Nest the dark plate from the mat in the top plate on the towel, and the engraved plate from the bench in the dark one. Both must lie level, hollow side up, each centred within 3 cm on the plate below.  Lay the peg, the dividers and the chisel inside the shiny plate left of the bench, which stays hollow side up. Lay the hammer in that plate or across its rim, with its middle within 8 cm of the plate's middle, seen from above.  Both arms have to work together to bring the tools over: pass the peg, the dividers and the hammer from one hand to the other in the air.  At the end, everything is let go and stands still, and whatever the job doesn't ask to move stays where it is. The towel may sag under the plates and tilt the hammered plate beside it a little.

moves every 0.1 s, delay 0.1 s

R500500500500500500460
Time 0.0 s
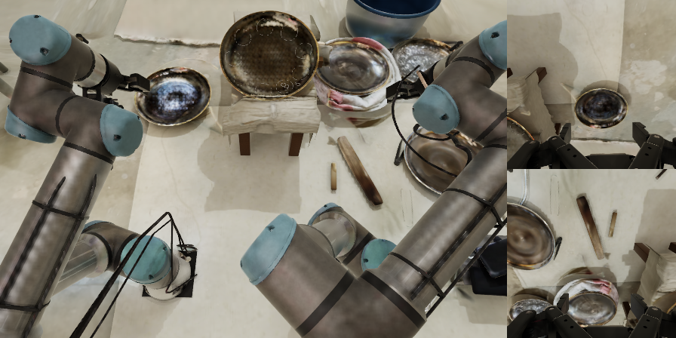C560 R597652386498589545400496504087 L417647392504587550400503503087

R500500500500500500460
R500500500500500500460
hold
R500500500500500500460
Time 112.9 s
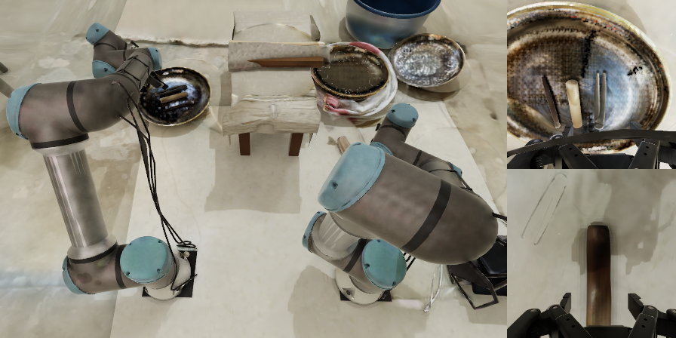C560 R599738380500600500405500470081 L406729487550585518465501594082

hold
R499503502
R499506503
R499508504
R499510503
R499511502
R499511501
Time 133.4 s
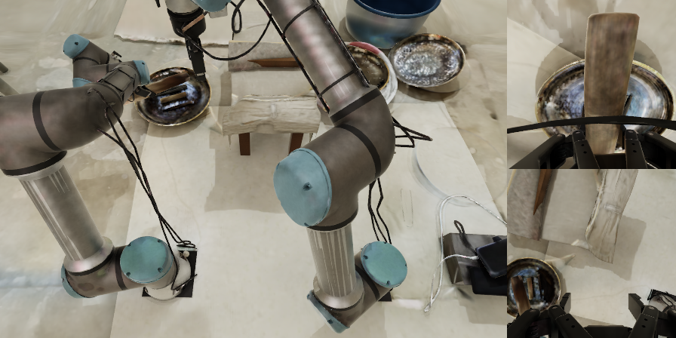C560 R463641404501600500525500403082 L397720465544586526449500586045

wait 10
L502502502
L505504504
L508507507
L511509509
L513511511
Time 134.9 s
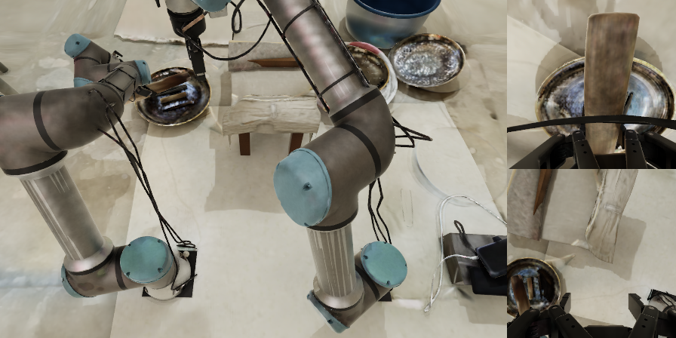C560 R463641404501600500525500403082 L398720465544586526449500586045

L514511512
L514512513
L514512514
L514512514
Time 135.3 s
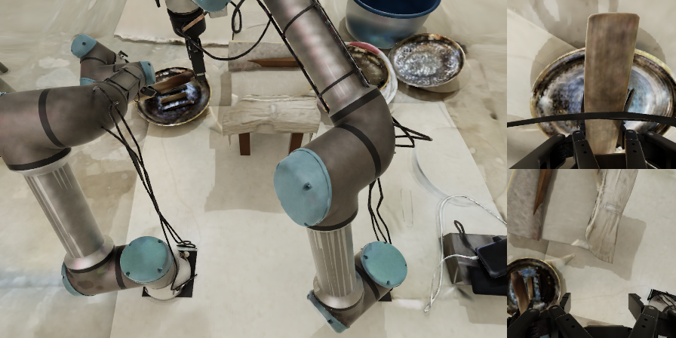C560 R463641404501600500525500403082 L402722468544586526449500586045

L514512514
L515512514
L515512513
L515512513
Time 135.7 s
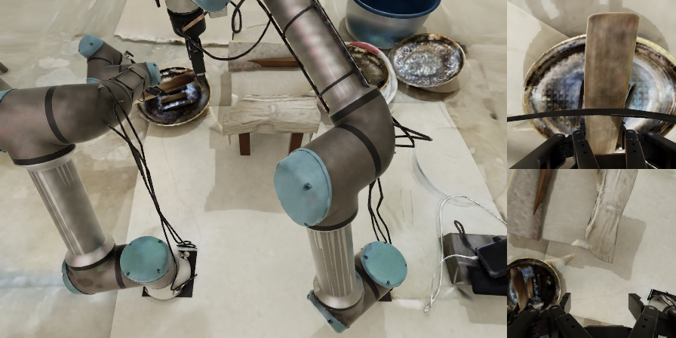C560 R463641404501600500525500403082 L405724471544586526449500586045

L514512513
L512514512
L510516510
L507518507
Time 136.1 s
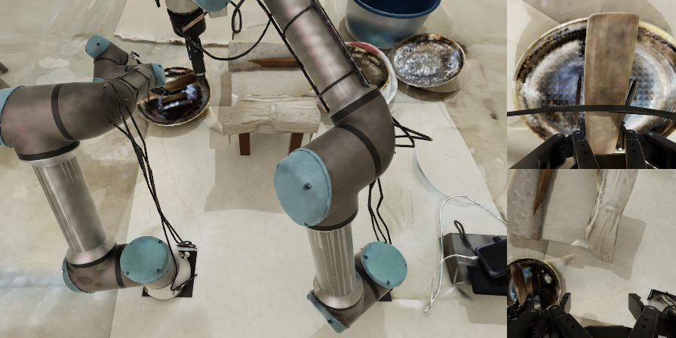C560 R463641404501600500525500403082 L409728474544586526449500586045

L504520505
L502520503
L501521501
L500519500
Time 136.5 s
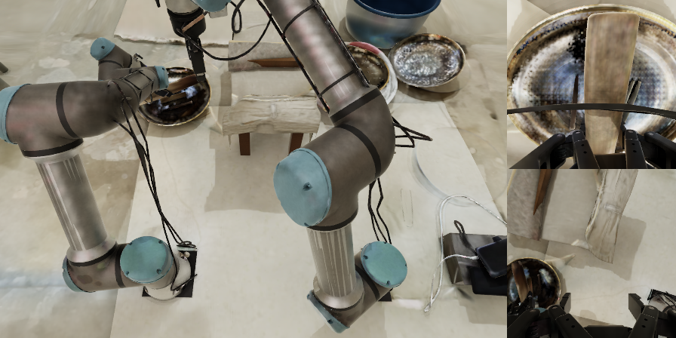C560 R463641404501600500525500403082 L410731476544586526449500586045

L500517500
L500513500499500500517
L500509500499500500517
L500507500499500500517
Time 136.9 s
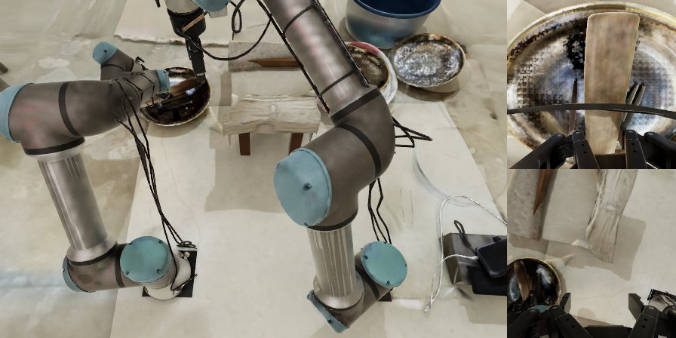C560 R463641404501600500525500403082 L410734476544586526449500586045

L500504500500500500517
L500500500500500500512
L500495500
L500490500
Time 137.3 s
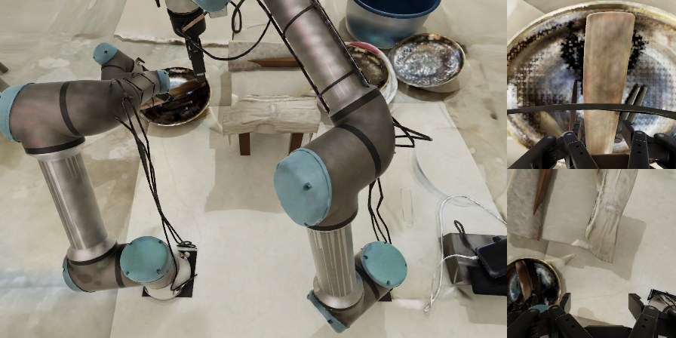C560 R463641404501600500525500403082 L410735476544586525449500586062

L500484500
L500479500
L500477500
L500476500500500500522
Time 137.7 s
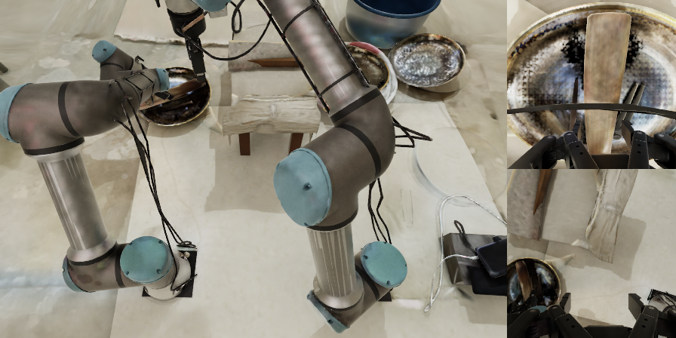C560 R463641404501600500525500403082 L410733476544586525449500586062

L500476500500500500522
L500476500500500500522
L500476500500500500521
L500477500500500500505
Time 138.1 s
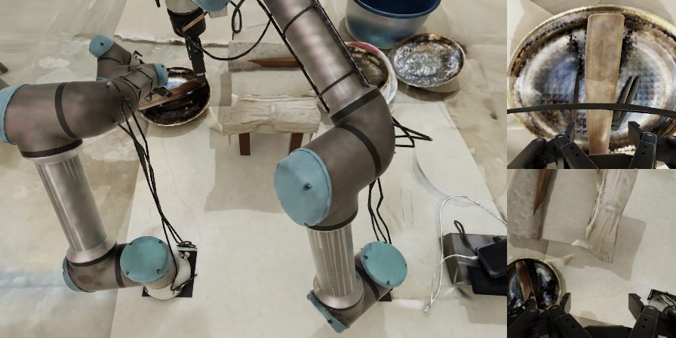C560 R463641404501600500525500403082 L410727476544586525449501586084

L500479500
L500484500
L500489500
L500493500
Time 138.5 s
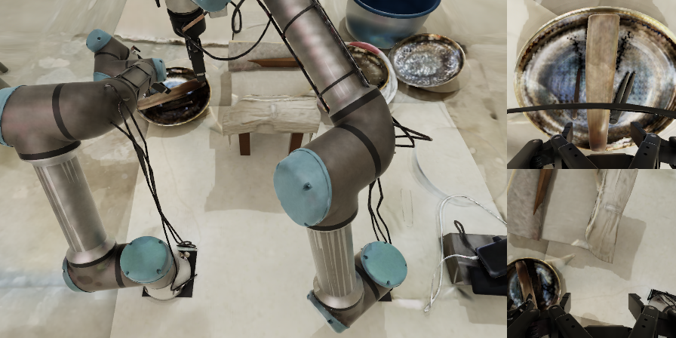C560 R463641404501600500525500403082 L410723476544586525449501586083

L500496500
L500497500
hold
hold
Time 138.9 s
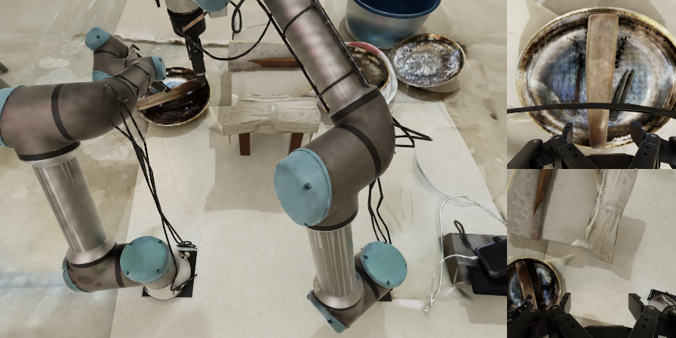C560 R463641404501600500525500403082 L410721476544586525449501586083

hold
hold
hold
hold
